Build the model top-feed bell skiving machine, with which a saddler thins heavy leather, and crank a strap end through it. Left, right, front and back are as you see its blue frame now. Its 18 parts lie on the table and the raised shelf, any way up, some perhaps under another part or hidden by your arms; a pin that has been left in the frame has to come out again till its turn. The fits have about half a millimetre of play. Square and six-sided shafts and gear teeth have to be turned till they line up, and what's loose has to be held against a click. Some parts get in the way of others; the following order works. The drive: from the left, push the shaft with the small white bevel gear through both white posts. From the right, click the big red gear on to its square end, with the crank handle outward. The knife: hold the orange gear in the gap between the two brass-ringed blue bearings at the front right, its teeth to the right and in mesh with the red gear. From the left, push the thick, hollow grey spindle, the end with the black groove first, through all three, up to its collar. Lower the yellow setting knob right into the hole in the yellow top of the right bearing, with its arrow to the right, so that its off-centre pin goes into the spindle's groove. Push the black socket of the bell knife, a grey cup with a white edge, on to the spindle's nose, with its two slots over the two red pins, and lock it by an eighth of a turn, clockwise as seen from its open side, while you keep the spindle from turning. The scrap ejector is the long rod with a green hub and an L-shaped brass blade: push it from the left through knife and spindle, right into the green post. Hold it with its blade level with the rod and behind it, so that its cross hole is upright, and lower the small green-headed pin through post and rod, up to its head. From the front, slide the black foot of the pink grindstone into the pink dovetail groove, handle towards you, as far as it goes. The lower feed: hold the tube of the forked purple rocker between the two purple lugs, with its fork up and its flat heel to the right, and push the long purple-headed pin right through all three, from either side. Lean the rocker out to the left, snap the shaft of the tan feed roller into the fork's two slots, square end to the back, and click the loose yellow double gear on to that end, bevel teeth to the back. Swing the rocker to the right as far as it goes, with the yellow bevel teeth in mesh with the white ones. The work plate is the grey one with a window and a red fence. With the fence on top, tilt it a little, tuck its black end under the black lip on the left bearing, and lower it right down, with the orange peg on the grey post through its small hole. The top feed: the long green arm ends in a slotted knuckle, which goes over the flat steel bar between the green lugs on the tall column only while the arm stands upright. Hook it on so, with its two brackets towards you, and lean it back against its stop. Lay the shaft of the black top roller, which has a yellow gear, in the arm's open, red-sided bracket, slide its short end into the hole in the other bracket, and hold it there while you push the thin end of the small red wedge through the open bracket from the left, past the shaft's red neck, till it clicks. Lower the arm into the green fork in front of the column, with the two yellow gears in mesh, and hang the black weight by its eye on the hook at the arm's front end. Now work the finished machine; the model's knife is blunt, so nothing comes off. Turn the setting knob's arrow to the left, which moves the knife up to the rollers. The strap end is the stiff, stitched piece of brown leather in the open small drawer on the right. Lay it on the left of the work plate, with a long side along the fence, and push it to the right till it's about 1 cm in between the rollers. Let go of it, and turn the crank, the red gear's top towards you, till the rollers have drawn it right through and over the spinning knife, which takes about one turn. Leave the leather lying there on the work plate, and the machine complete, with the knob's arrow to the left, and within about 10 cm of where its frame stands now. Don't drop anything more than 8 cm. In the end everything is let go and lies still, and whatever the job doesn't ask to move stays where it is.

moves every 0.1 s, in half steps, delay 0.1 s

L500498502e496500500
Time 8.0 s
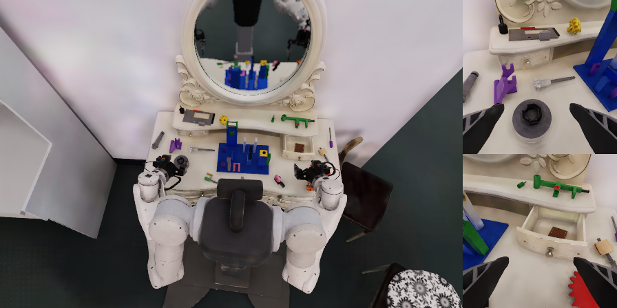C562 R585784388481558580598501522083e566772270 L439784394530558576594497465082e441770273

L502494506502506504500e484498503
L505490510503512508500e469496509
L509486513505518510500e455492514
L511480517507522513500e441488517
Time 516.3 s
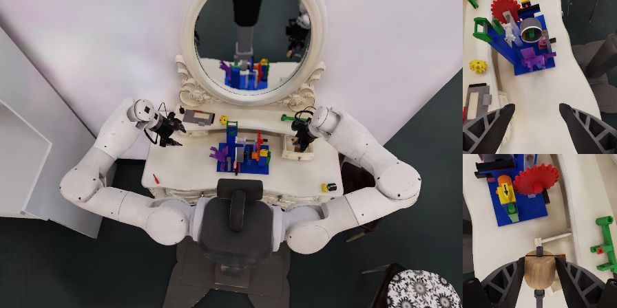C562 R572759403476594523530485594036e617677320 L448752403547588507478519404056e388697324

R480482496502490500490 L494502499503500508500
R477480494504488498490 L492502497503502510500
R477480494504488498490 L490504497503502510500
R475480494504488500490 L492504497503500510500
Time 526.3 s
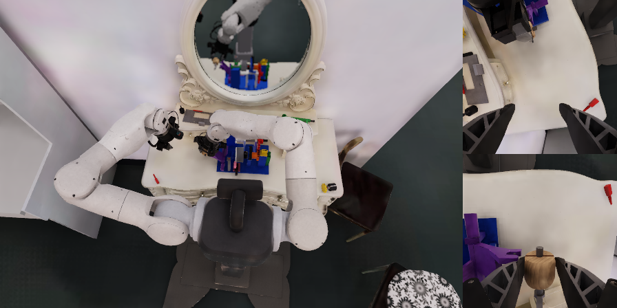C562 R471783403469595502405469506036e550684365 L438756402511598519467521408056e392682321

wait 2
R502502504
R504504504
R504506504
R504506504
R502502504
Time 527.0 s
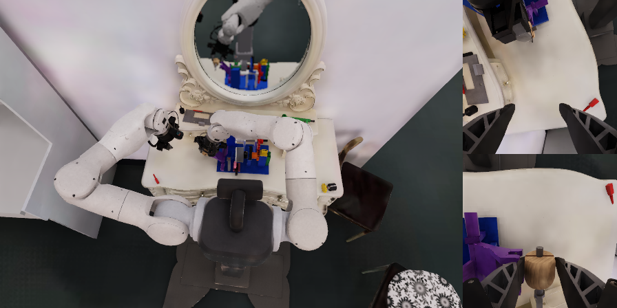C562 R472784404469595502405469506036e550684365 L438756402511598519467521408056e392682321

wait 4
R502502502
R504502502
R502502502
hold
hold
hold
R504502500
R506502500
R506502500
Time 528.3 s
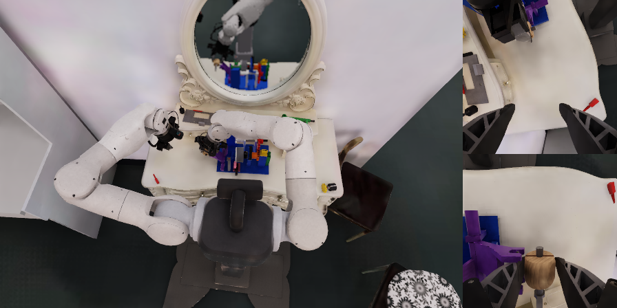C562 R473785404469595502405469505036e550684365 L438756402511598519467521408056e392682321

R506502501
R506502501
R508502501
R510502499
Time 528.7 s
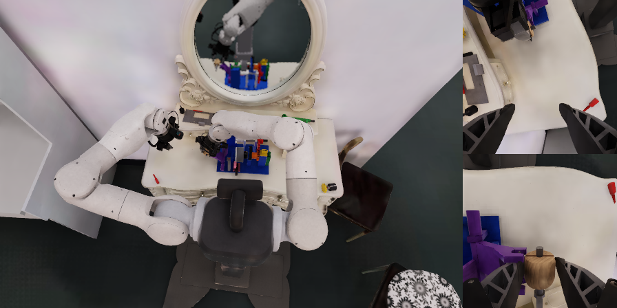C562 R473785404468595502405468506036e551684365 L438756402511598519467521408056e392682321

R510504499
R512504501
R514506501
R516506501
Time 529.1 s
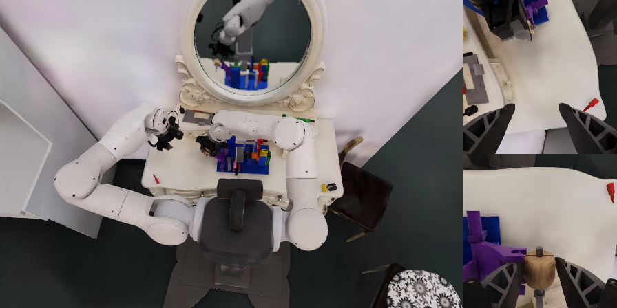C562 R473784404467595502406467505036e552684365 L438756402511598519467521408056e392682321

R518508501
R520510500
R500500500500500500490
hold
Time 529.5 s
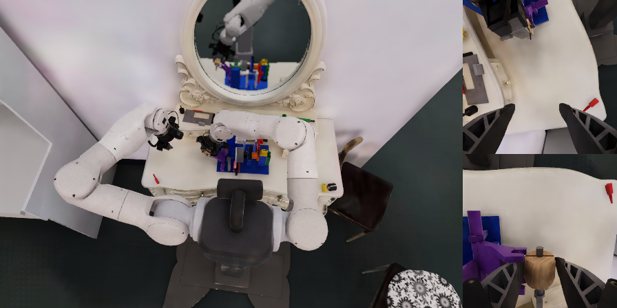C562 R473784404466594502406466505036e552684365 L438756402511598519467521408056e392682321

hold
hold
hold
R498500498
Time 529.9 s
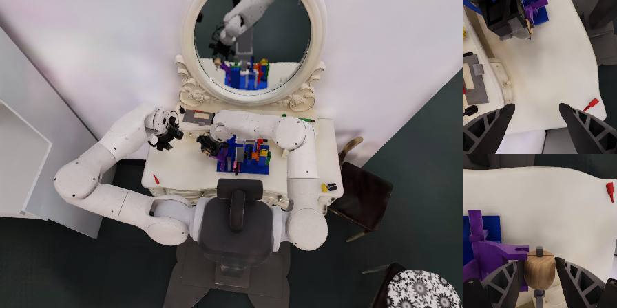C562 R474784404467594502406467505036e552684365 L438756402511598519467521408056e392682321

R496498498
R492498501
R490496501
R494496499
R496498498
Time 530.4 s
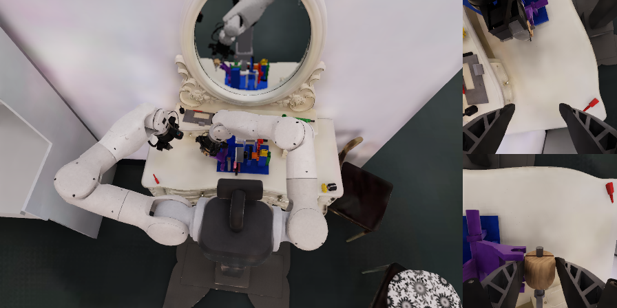C562 R473784404467594502406467505036e551684365 L438756402511598519467521408056e392682321

R498498500
hold
hold
R498500500
R496502500500502496490
R496502500
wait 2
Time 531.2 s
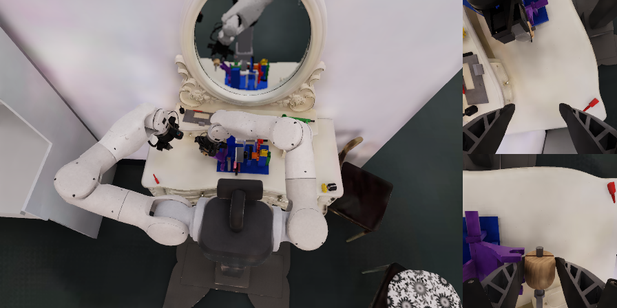C562 R472784404469595502405469506036e550684365 L438756402511598519467521408056e392682321

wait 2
R502500500
R504502500
R506502500
R506502501
R508502501
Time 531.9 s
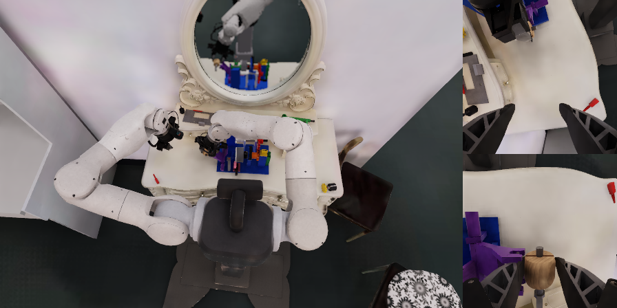C562 R472785404469595502405469506036e550684365 L438756402511598519467521408056e392682321

R508502501
R510502503
R510502503
R512504503
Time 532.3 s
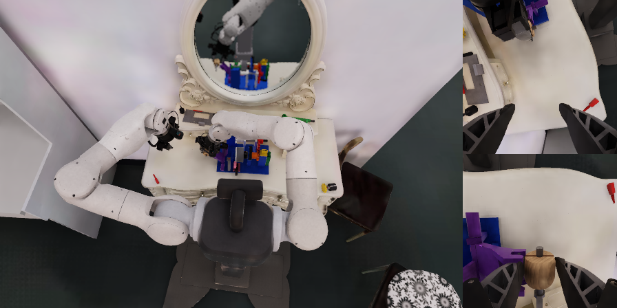C562 R473785404468595502405468506036e551684365 L438756402511598519467521408056e392682321

R514504503
R516506503
R518506503
R520508500
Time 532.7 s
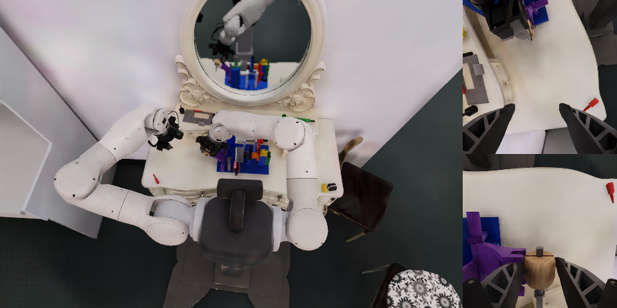C562 R473784404467594502406467506036e552684365 L438756402511598519467521408056e392682321

R520510500
R522512500
R524512502
R500500500500500500490
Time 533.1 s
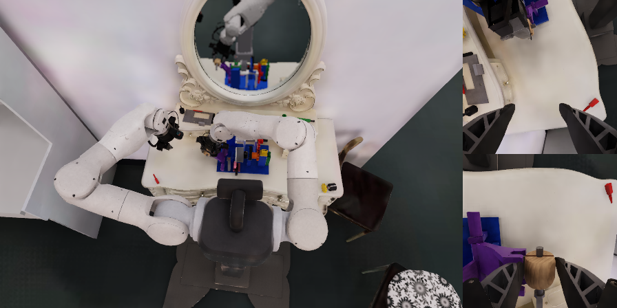C562 R473784404466594502406466506036e552684365 L438756402511598519467521408056e392682321

R500500500
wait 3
R500502502
R498502502502500496490
R494504502
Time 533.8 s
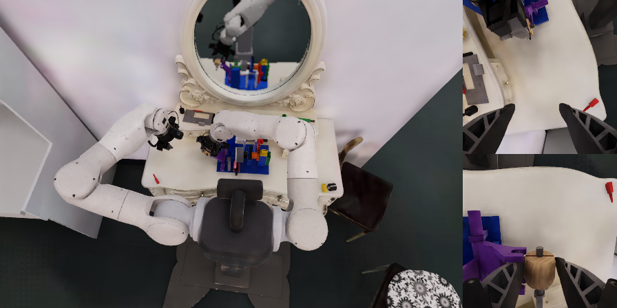C562 R474784404468595502406468506036e552684365 L438756402511598519467521408056e392682321

R492502503502498496490
R496500502
hold
hold
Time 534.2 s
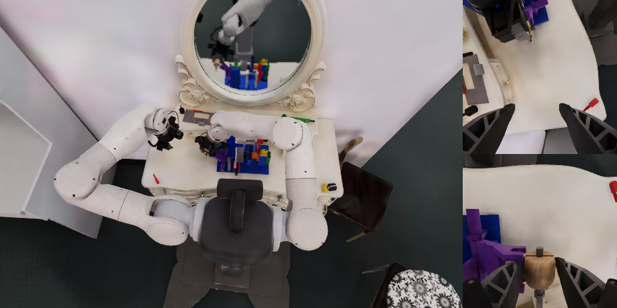C562 R473785405470595503405469505036e550684365 L438756402511598519467521408056e392682321

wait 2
R502500500
R504500500
R506500500498500500490
R506500501
R508502503
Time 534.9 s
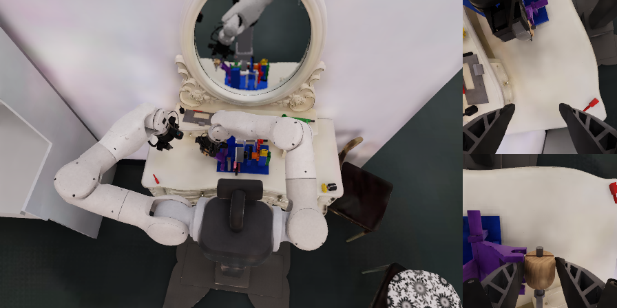C562 R473785404469595502405469505036e550684365 L438756402511598519467521408056e392682321

R508502501
R508502501
R508502501
R510502501
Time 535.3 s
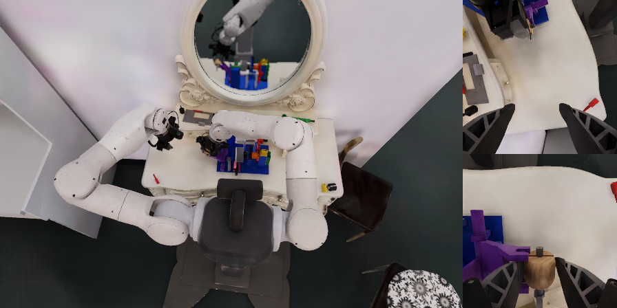C562 R474785404469595502405469505036e551684365 L438756402511598519467521408056e392682321

R510502501
R508502501
R508502501
R508502501
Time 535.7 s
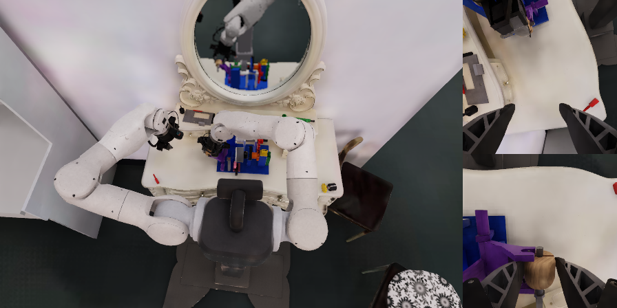C562 R475786404469595502405469505036e552684365 L438756402511598519467521408056e392682321

R508502501
R508500501
R510502501
R510502501
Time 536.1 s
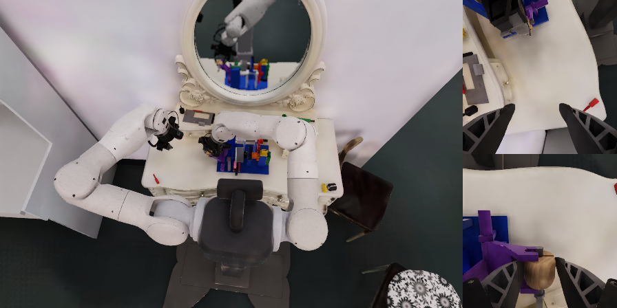C562 R477786404469595502405469505036e553684365 L438756402511598519467521408056e392682321

R508502501
R508502501
R510502501
R510504501
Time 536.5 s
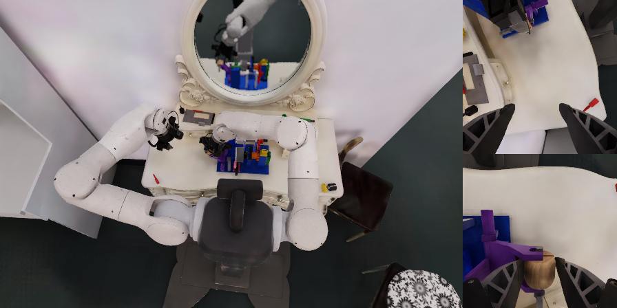C562 R477786404469595502405469505036e554684365 L438756402511598519467521408056e392682321

R510504501
R512504501
R514506501
R512504501
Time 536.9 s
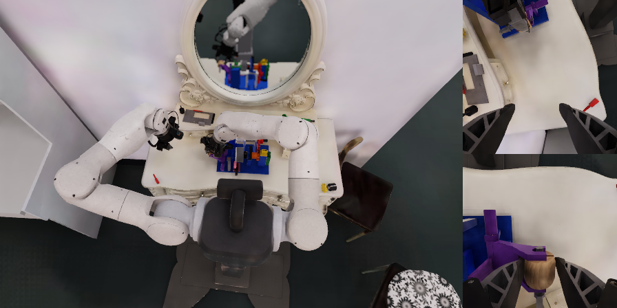C562 R479786404469595502405469505036e554684365 L438756402511598519467521408056e392682321

R506502501
R504502502
R504502502
R504502502
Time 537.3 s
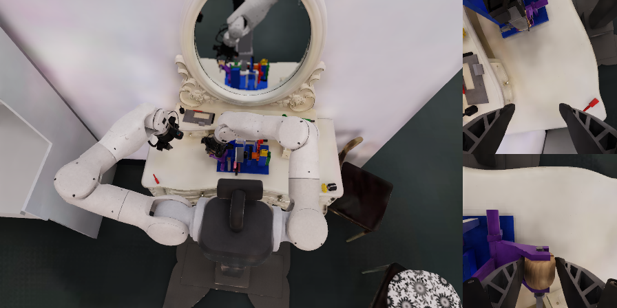C562 R479787404469595502405469505036e555684365 L438756402511598519467521408056e392682321

R504502502
R504502502
R504502502
R504502502
R504502500500500500514
R504500500500500500512
R504500500500500500510
R496498500
R496498500
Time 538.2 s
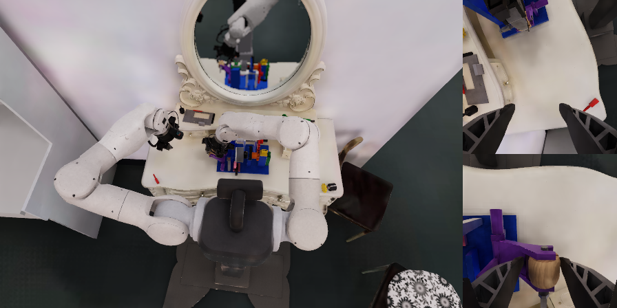C562 R480787404469595502405469505046e556683365 L438756402511598519467521408056e392682321

R496498500
R502478498
R508460497
R514434499
R518418497
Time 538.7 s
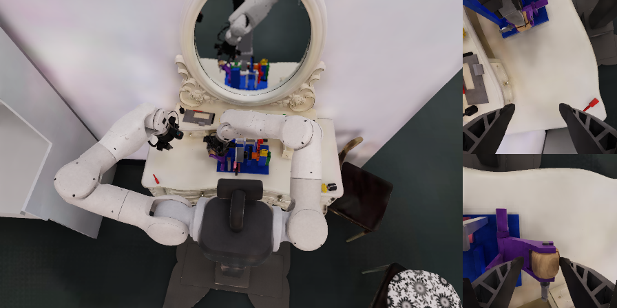C562 R483781404470595502405470506046e558680364 L438756402511598519467521408056e392682321

R508442499
R496476498
R494496495
R492496497
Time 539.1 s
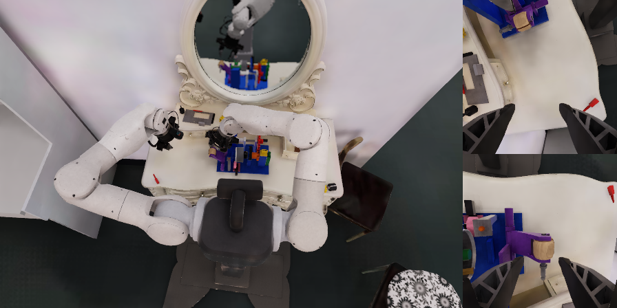C562 R485774404470595502405469506046e561675362 L438756402511598519467521408056e392682321

R492496497
R492496497
R492496497
R492496497
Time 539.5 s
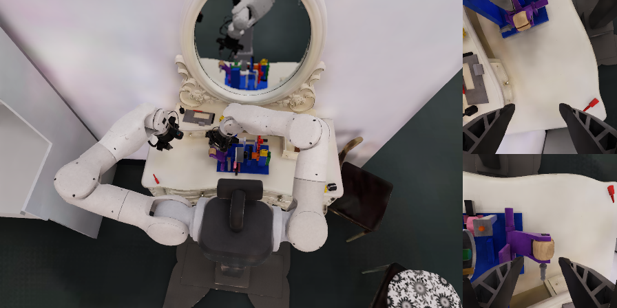C562 R485774404469595502405469505046e561675362 L438756402511598519467521408056e392682321

R496498496
hold
hold
hold
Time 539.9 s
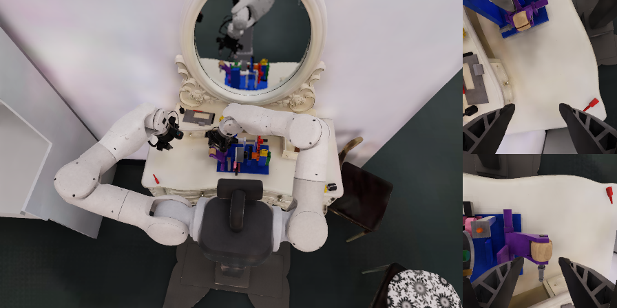C562 R484774404469595502405469505046e561675361 L438756402511598519467521408056e392682321

hold
R498458500
R498418500
R499436506
R500478506
hold
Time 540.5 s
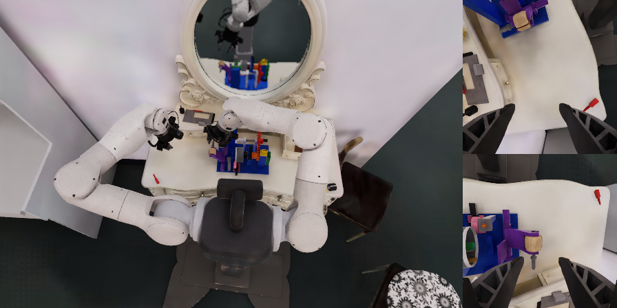C562 R484764404469595502405469505046e562670359 L438756402511598519467521408056e392682321

hold
R523498512502506496500e508494495
R578486542507522491500e531480483
R653468576513542485500e563460463
R724452586517560483500e591448440
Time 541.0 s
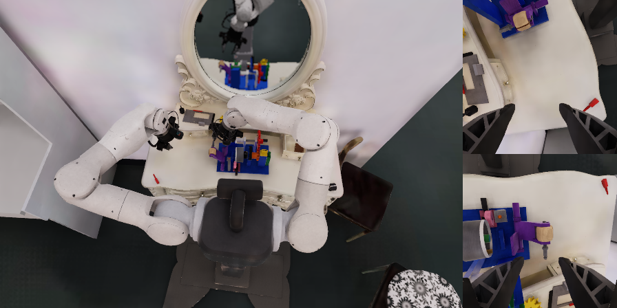C562 R499761411475596510405474518046e570667354 L438756402511598519467521408056e392682321

R773440570517574483500e609446415
R793438530513582487500e622454394
R784450483508586495500e622472379
R748474437500584506500e618494374
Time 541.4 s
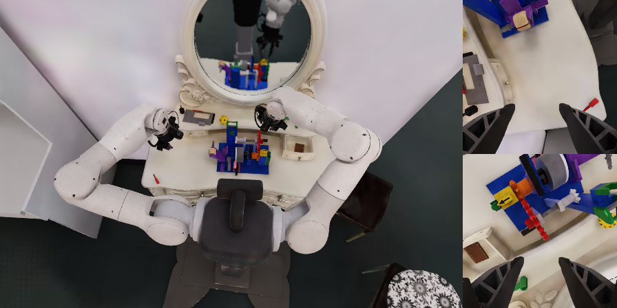C562 R556750419495596527427478565046e591660336 L438756402511598519467521408056e392682321

R695502406493576515500e608516377
R634524395490562521500e591534390
R580534403488548523500e573542410
R538532425490534519500e551540436
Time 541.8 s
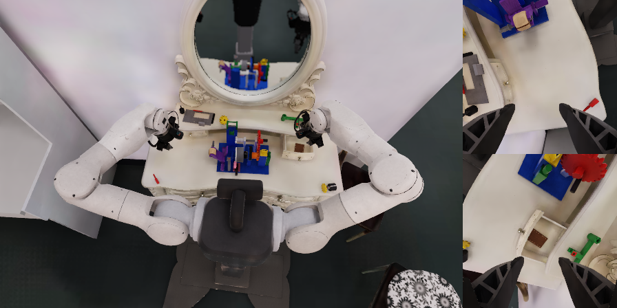C562 R584752402496597523463477590046e608663317 L438756402511598519467521408056e392682321

R514522455493520513500e529526463
R503508482497508506500e511510485
R502500496
hold
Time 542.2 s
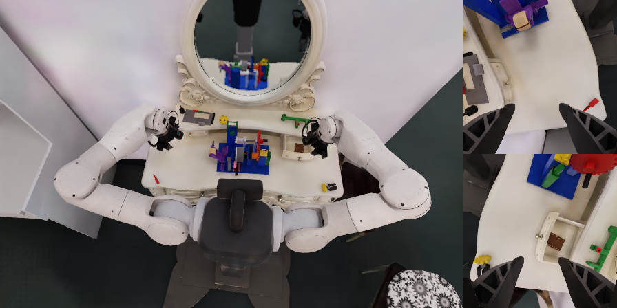C562 R588756394491598520476479595046e614667310 L438756402511598519467521408056e392682321

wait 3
L500500500500516502508
L502502500500532502508
L502502504500536502500
L502500506500536502500
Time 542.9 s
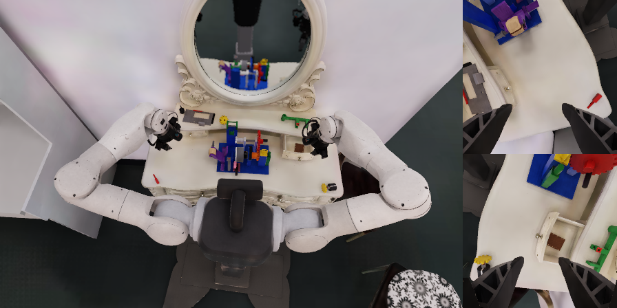C562 R588756394491598520477479595046e614667310 L439756402513598517450521416063e392681322

L505498508502536502500
L507500509502536502500
L509500511502536500500
L507500511502536500500
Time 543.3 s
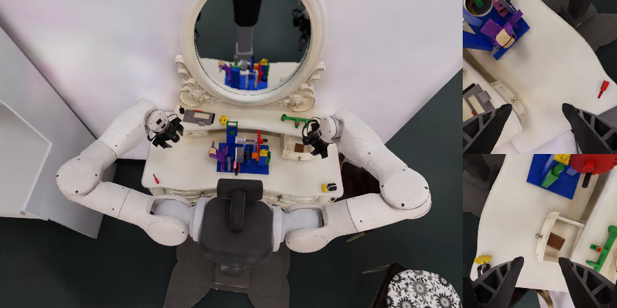C562 R588756394491598520477479595046e614667310 L441756403517598514429522433063e393681324

L507500511504536500500
L509500513504536500500
L511500513506536500500
L511500515506536500500
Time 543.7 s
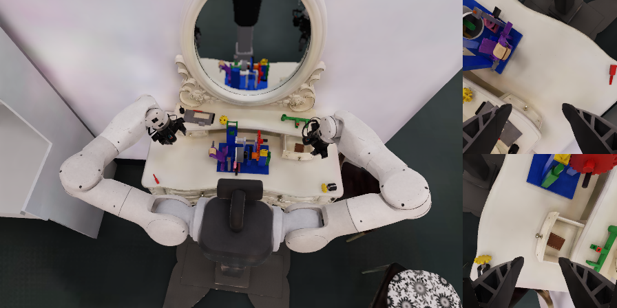C562 R588756394491598520477479595046e614667310 L443756405520597512415523452063e394680327

L513502515506536500500
L513500517506536500500
L515500517508536497500
L516500519508536497500
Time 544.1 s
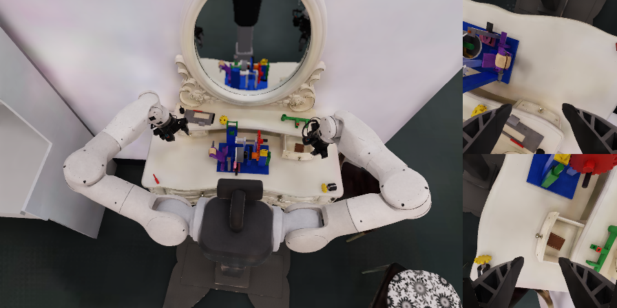C562 R588756394491598520477479595046e614667310 L446756408524597511406526478063e396680330

L517502517508534497500
L518500519510534497500
L520500518510534497500
L520502520510534497500
